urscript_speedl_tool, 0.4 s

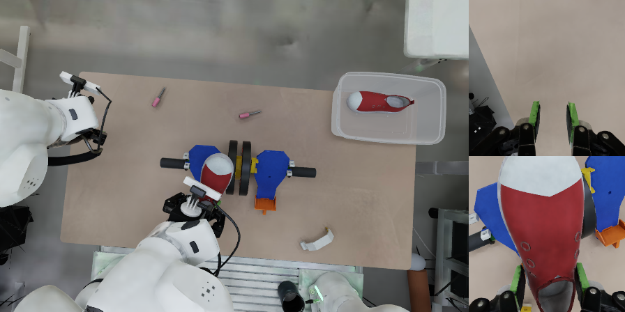R -69 594 -81, 24 92 32, 91 -9 -41, 56. L -382 635 97, -9 99 7, 92 11 -39, 30. Camera 819, 0 100 5, 100 0 0

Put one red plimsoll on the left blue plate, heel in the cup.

speedl(in_tool([-0.069, -0.064, 0.027, 0.05, 0.15, -0.26]), a=5) # right
rq_move(206) # right
speedl(in_tool([0.008, -0.093, 0.063, -0.14, 0.05, 0.06]), a=5) # left
rq_move(163) # left
